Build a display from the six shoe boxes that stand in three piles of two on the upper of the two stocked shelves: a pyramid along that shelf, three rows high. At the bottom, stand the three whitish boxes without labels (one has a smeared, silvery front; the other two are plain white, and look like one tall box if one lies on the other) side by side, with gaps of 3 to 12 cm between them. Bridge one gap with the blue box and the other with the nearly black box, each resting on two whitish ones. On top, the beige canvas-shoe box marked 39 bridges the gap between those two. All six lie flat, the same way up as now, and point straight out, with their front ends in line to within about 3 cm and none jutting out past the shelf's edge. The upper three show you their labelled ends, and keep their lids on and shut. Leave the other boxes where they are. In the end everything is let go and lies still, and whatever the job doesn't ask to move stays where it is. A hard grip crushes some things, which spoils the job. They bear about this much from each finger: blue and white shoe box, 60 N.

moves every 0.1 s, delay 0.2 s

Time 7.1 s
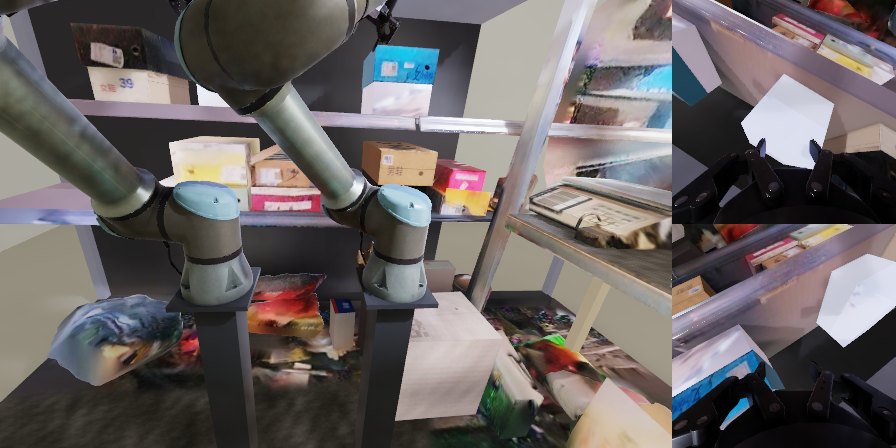C521 R516450493475554581415448508072 L410448483504555583416547473071

R484504499499502507500 L495502500499497494500
R484503499499503507500 L495502500499497495500
R484502499499503506500 L495502500499497495500
R484503499499502506500 L495502500499496495500
R484504499499502506500 L494502500499497494500
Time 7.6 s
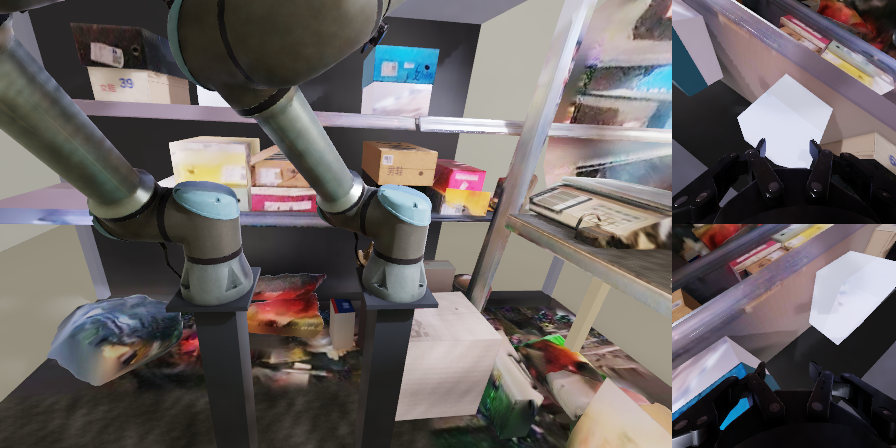C521 R509450492473552581421440512072 L407449483504556582422554468071

R484504499498502507500 L494502499500497494500
R484504500498502507500 L494503500500497494500
R484504500499502507500 L495503499500497494500
R484504500499502506500 L494503499499497494500
R485504499499502506500 L494503500499497495500
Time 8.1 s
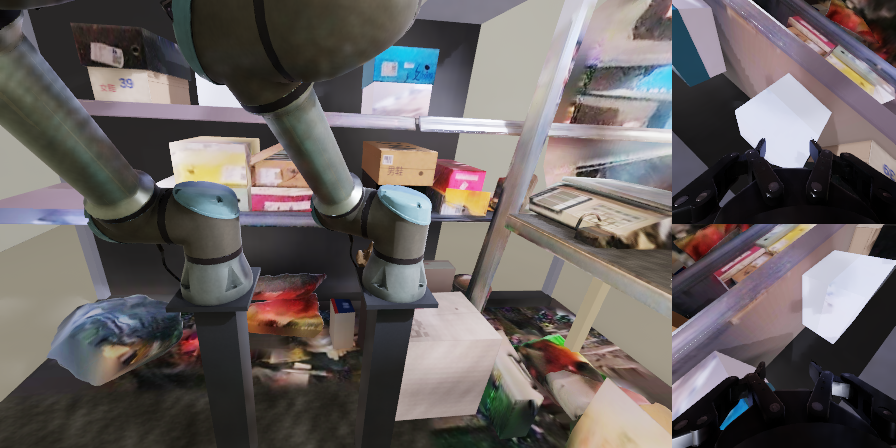C521 R501451492470551581428433516072 L405450483505557582429560463071

R485504500499502506500 L494503500499497495500
R484504500499502506500 L494503499500497495500
R483504500499502506500 L493504499500497494500
R484504499499502506500 L493504500500498494500
R484504499499502507500 L493505500499498494500
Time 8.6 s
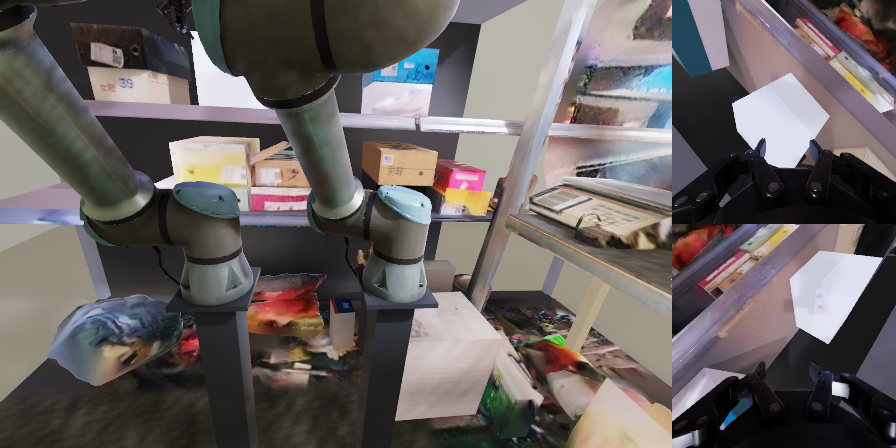C521 R494452491468549581435426518072 L402451483506557582436565460071

R484504500499502507500 L493504499499498494500
R485504500499502506500 L494504499500497494500
R485504500499502506500 L493504499500498494500
R485504499499502506500 L494504499500498495500
R484505500499502506500 L493504499499498494500
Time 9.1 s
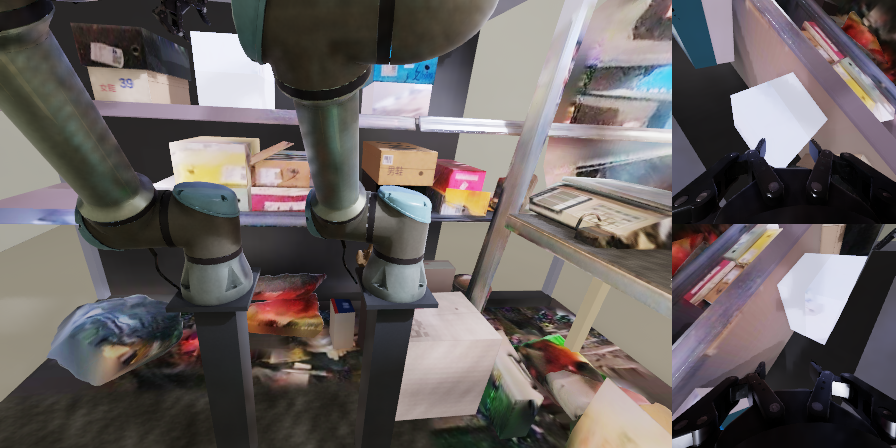C521 R487453491466546582443421521072 L399453482509556582444571457071

R484505499499502506500 L494503499500498494500
R483505499499502506500 L493505499500498494500
R484504499499502506500 L493504499500498495500
R484504500499502505500 L493505499499498495500
R485504500499502505500 L493504499499498494500
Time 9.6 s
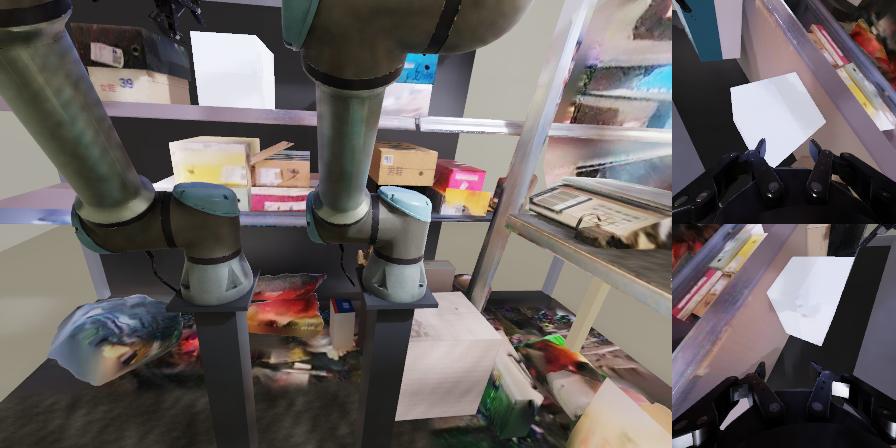C521 R480455490464544582452416523072 L396454482511556582451575456071

R484505499499502505500 L494503499500498494500
R484505499499502506500 L494503499500497494500
R484504499499502506500 L494504499500497494500
R484504499499502506500 L493505498499498494500
R484504498499502505500 L493505498500498494500
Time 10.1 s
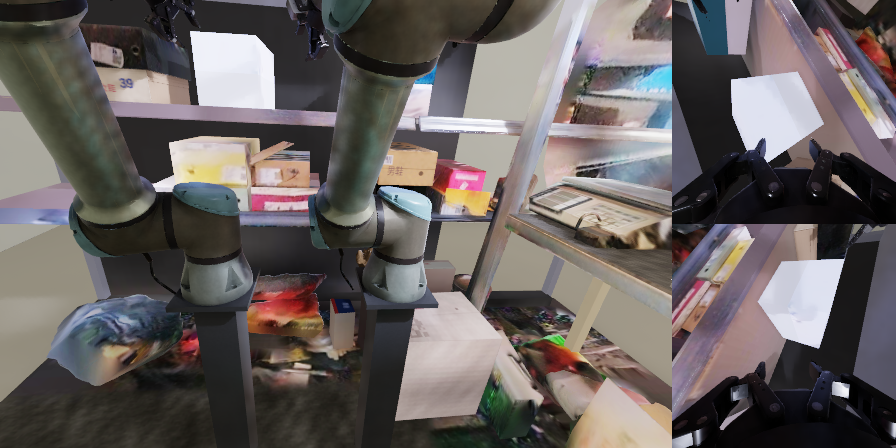C521 R472456490463541583460412526072 L393456481513555582460579454071

R485505499499502505500 L494504499500498494500
R485505499499503505500 L494503499500498494500
R484505499499503505500 L493504499499498494500
R483504498499503505500 L493504499499498494500
R484504499499502506500 L494503499499497494500
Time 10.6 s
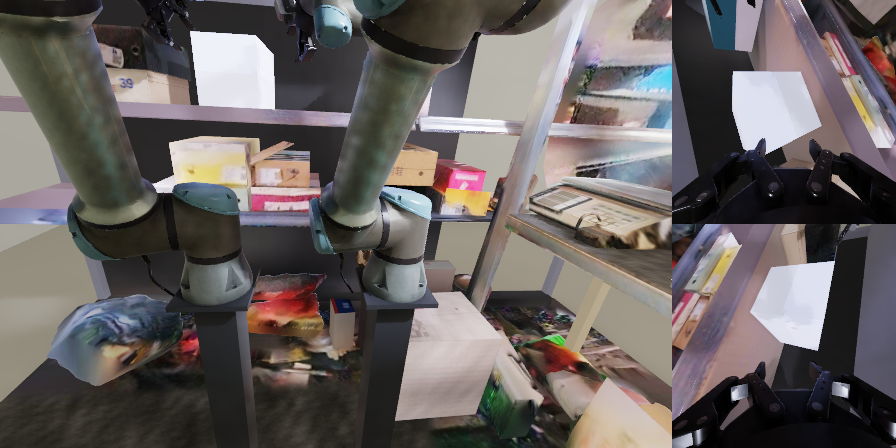C521 R465457490462539584468409528072 L390458481516554583469582452071

R484504499499502506500 L494503499499498494500
R484504499499502506500 L494503499499498494500
R485504498500503505500 L494503499500498494500
R485503499500503505500 L494503499500498494500
R486504499499503505500 L494503499500498494500
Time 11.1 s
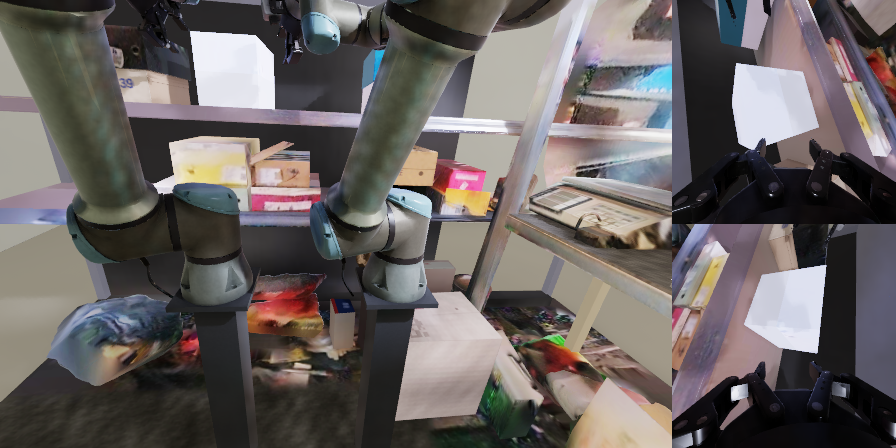C521 R458459489462537585478407530072 L387459480518554582479584450071

R486504499498503505500 L494504500499498495500
R488502499499503505500 L495503500499498495500
R489502499500502504500 L496502500499498496500
R490502500500502503500 L496502500499499496500
R491502500499501503500 L497501500499499497500
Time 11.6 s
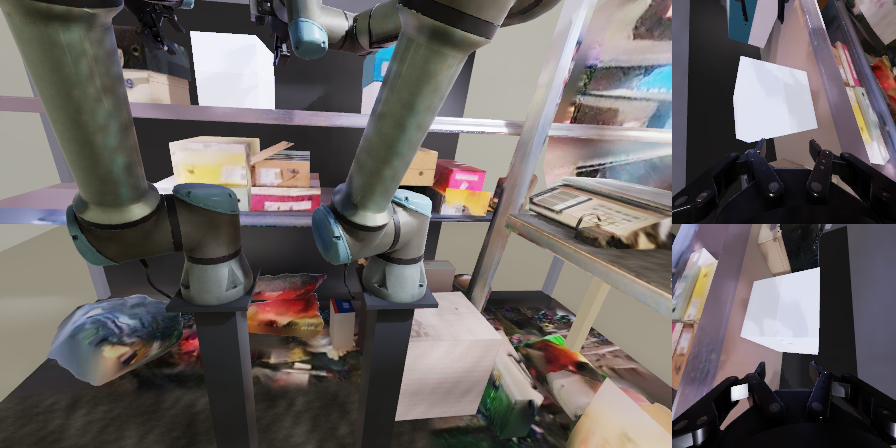C521 R452460488463535586486406532072 L385460480520553583487585449071

R492502500499502503500 L496502500500499497500
R493501500500501503500 L497501500500499497500
R493501499500502502500 L497501500500499497500
R494501500500501502500 L498501500
R495501499499501502500 L498501499500499498500
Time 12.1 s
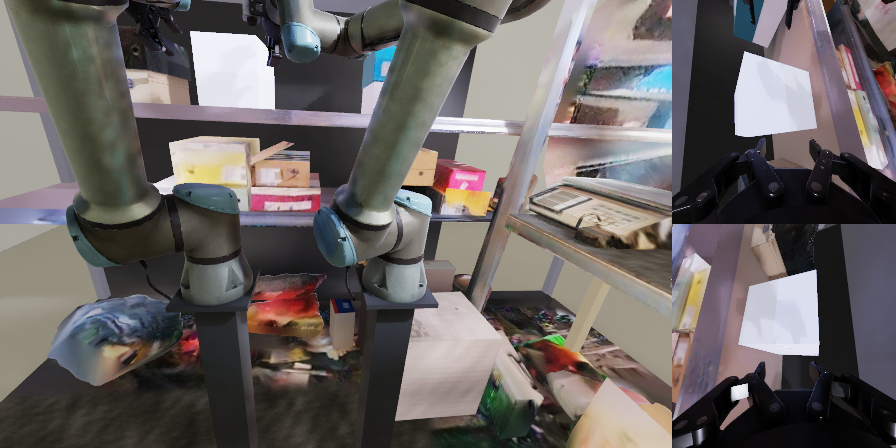C521 R448461488463534587491406533072 L383461480521552583492585448071

R496501500 L498501500
R496501500499501502500 L498501500500499498500
R497501500 L499502500499500498500
R497500500 L499501500
R497500500500501501500 L499501500500500498500
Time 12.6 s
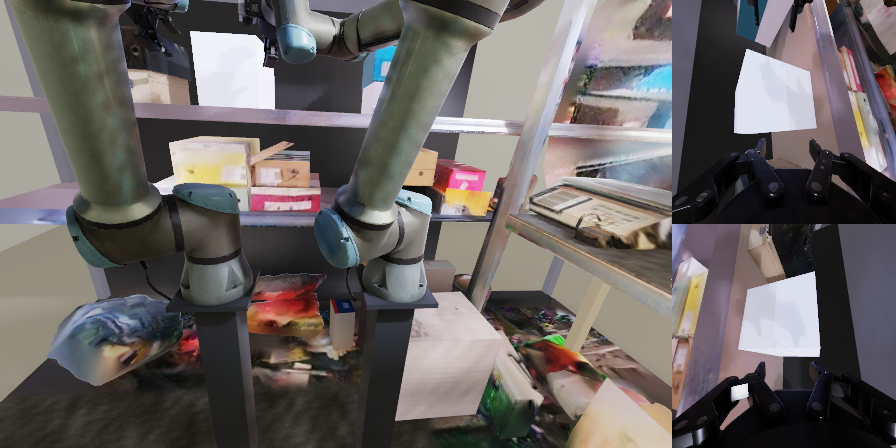C521 R445461488464534587494406534072 L382461480521552583495585448071

R497500500
R497500500500501502500 L499500500
R498500500 L499501500499500499500
R498500500
R498501500500501501500 L498501500
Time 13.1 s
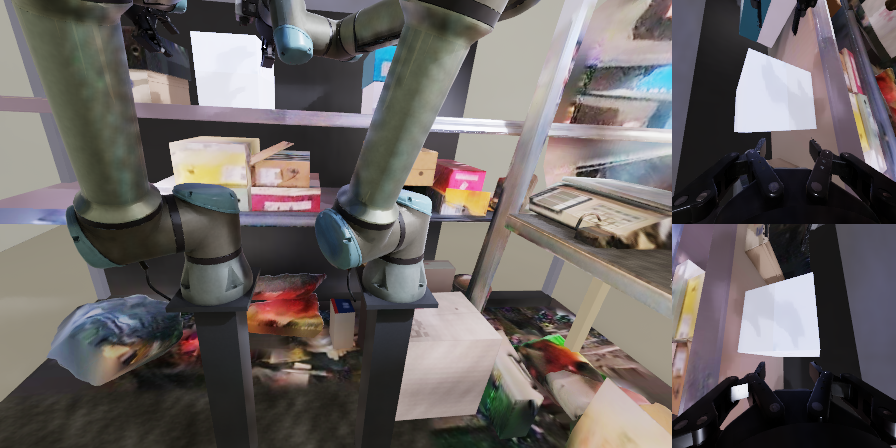C521 R444461488464533587497406534072 L382462480522551583497585448071

R497501500 L498500500500499499500
R497500500
R498500500500501501500 L499501500500499498500
R498500500 L499501500
L499501500
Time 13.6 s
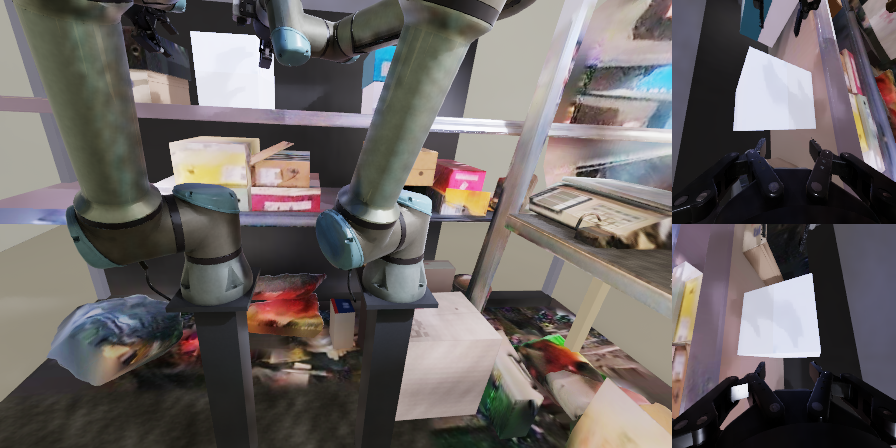C521 R443461488464532588498406534072 L381462480522552583499585447071

hold
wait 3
R499500504 L500500506
R499500507 L500500512500499499500
R498500510 L500500517
R499500510 L501500517
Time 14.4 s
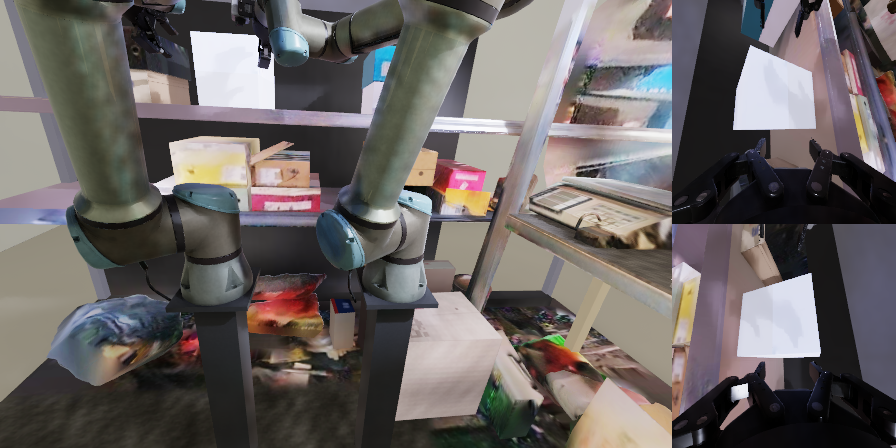C521 R442462489465532588499406534072 L381462481523551583500585447071

R499500511 L501500517
R499500511 L501500518
R499500510499499500500 L500499518500499500500
R499500510 L501499517
R499501510 L501499516
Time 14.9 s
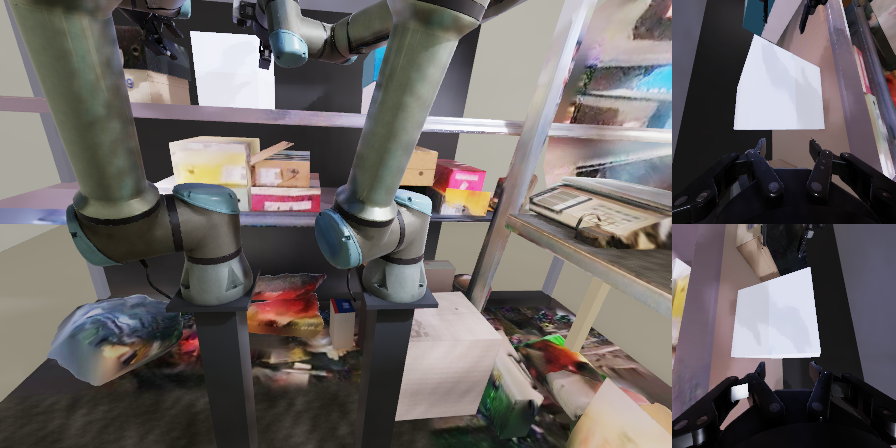C521 R442461493465532588500406534072 L381462489522551583501585447071

R499501510 L501500516
R499501510 L500500517
R499500510 L501500517
R499500512 L501500517
R499500513 L501500517
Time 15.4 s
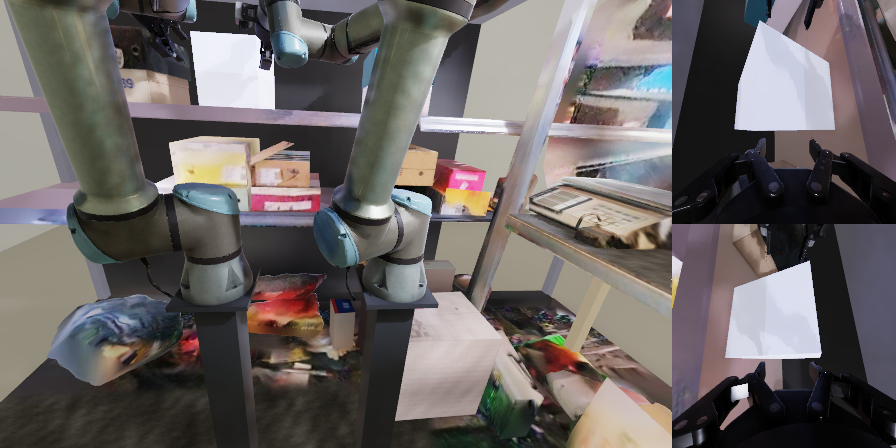C521 R441461497464533587499406535072 L381462496522551583501585447071

R499501514 L501500517
R498501514 L501500517
R498501514 L502500517
R498500514 L501500517
R499500514 L501500517
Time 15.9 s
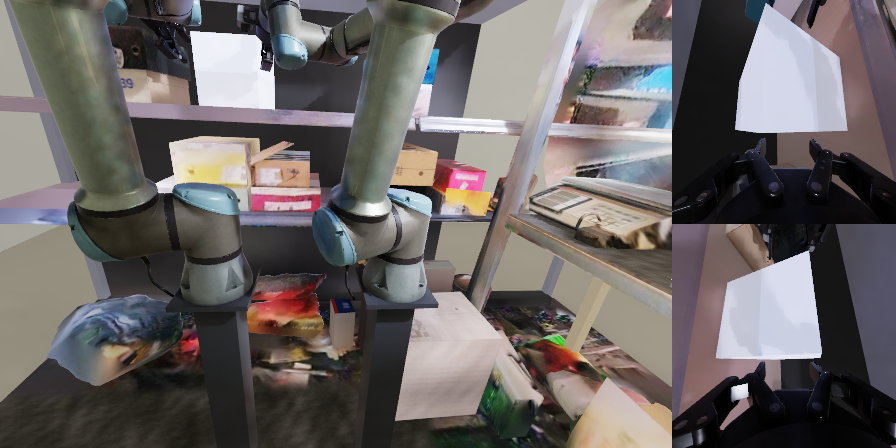C521 R440461503464533587499406535072 L381462504522551583501585447071

R499500514 L501500516
R499501514 L501500516
R498501514 L502500516
R499501514 L501500517
R499500514 L502500517
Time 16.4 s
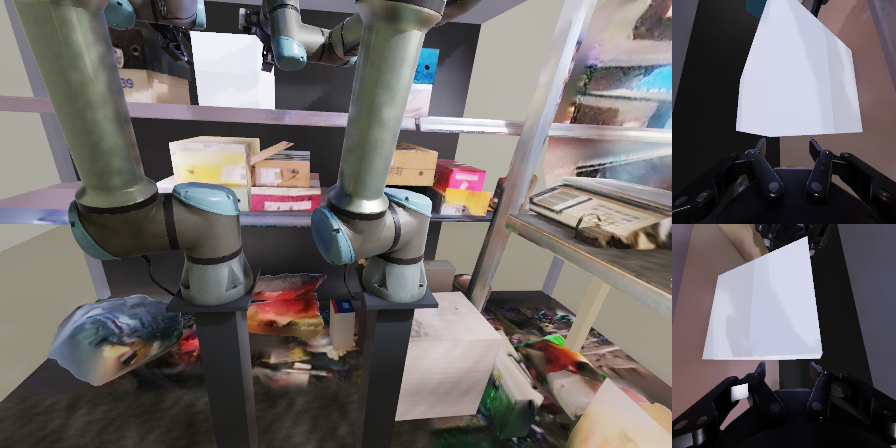C521 R440461509464533587499406535072 L381462511522551583501585447071

R499500514 L501500517
R498500514500501499500 L501500517
R499501514 L501500517
R499501513 L501500516
R499501508 L501500510
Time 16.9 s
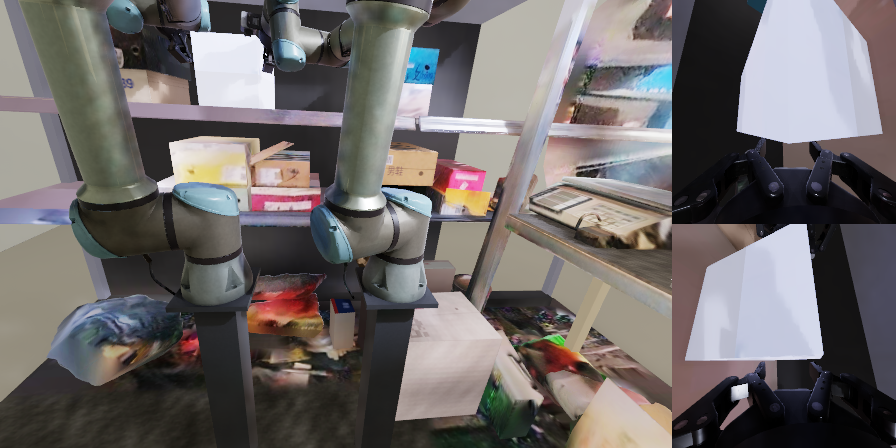C521 R439461515464533588499406535072 L382462518522551583501585447071

R499500508 L501500509
R500501508 L501500509500501499500
R500501510 L501500512
R499501508 L501499510
R499500508 L500500509
